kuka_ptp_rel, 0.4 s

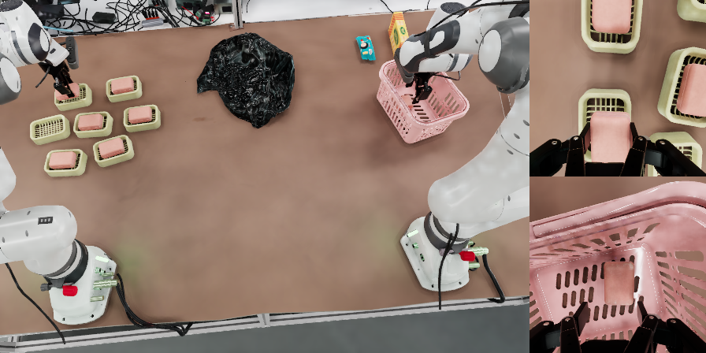R joints 0 12 -6 -136 1 147 -99, 504 -577 80, -1 -2 -100, 100 6 -1, 69. L joints 5 35 3 -99 -2 134 89, 655 640 67, -2 0 -100, -98 -17 2, 54. Camera -288 -18 1116, 45 -2 -90, -8 -100 -2

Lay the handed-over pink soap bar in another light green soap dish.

R: PTP_REL {A1 -0.48, A2 3.68, A3 0.67, A4 0.24, A5 0.69, A6 3.47, A7 -0.43}
R: GRIP(68.3)
L: PTP_REL {A1 0.08, A2 0.88, A3 -0.11, A4 0.03, A5 0.00, A6 0.87, A7 -0.02}
L: GRIP(13.2)
